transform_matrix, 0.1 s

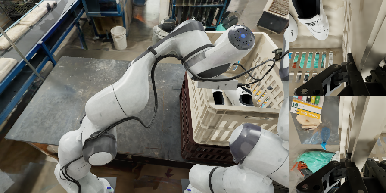R 502 -625 613, 48 -4 -88, 7 100 -1, 14. L 416 -253 606, 52 -8 -85, 12 99 -2, 14. Camera -113 -7 1112, 61 3 -79, 2 -100 -2
right matrix: -0.876 0.069 0.478 0.502 0.056 0.998 -0.042 -0.625 -0.479 -0.010 -0.878 0.613; gripper: 0.014
left matrix: -0.846 0.115 0.520 0.416 0.088 0.993 -0.076 -0.253 -0.525 -0.018 -0.851 0.606; gripper: 0.014

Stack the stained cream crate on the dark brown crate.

right matrix: -0.868 0.080 0.491 0.514 0.071 0.997 -0.037 -0.624 -0.492 0.003 -0.871 0.614; gripper: 0.000
left matrix: -0.820 0.080 0.567 0.429 0.066 0.997 -0.046 -0.252 -0.569 -0.001 -0.822 0.609; gripper: 0.000
